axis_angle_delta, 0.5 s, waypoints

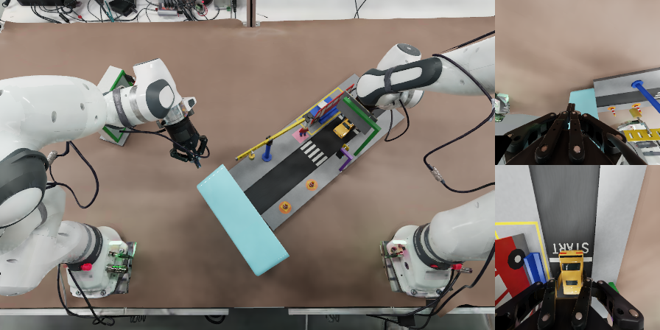R 445 -356 42, -17 21 -96, -77 -64 0, 43. L 255 191 135, -50 -26 -82, 43 -90 2, 0. Camera -80 21 1045, 34 1 -94, 0 -100 -1

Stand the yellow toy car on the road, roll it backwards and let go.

right position: 0.1 0.6 -1.6; rotation: -0.69 0.72 -0.02 0.3; gripper: 0.3
left position: 0.0 0.0 0.0; rotation: -0.94 0.30 0.15 0.1; gripper: 0.0
